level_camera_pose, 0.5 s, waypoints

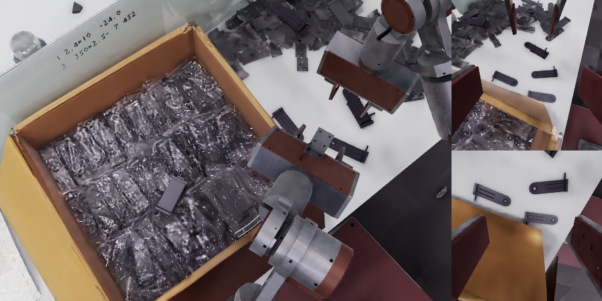R 237 860 374, 0 100 -1, 84 0 -54, 59. L 161 784 263, 37 71 60, 85 0 -52, 69. Base. Camera 1102, 0 95 30, 100 0 0
R559715344500600499584500446059 L540696316537571560585500448069 B500500500

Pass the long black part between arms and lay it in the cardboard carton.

R559715344500600499585500447058 L541695316537571560585500448070
